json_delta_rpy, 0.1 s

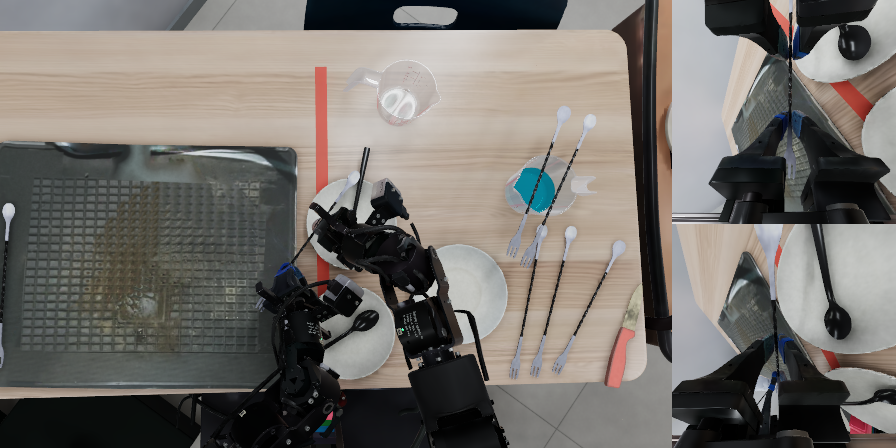R 349 5 74, 27 54 -80, -50 -63 -60, 4. L 285 50 80, 74 18 -64, -47 -55 -69, 4. Camera 295 11 857, 7 -4 -100, 1 -100 4

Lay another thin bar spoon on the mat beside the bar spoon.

{"right": {"position": {"x": -0.4, "y": 0.2, "z": 0.0}, "grip": 0.19}, "left": {"position": {"x": -0.3, "y": 0.3, "z": -0.4}, "grip": 0.00}}
